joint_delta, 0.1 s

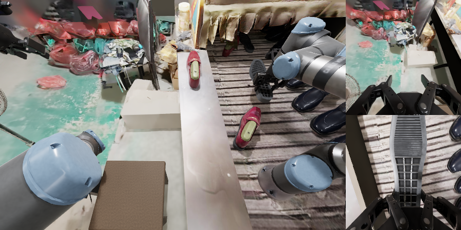R joints -68 -76 -121 -73 90 31, 398 -453 193, 0 0 -100, -15 -99 0, 71. L joints -45 -52 -110 -86 70 41, 370 524 414, 47 0 -88, -1 -100 0, 87. Camera -121 -19 752, 55 3 -83, 2 -100 -2

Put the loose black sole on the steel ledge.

R680606430459501640460
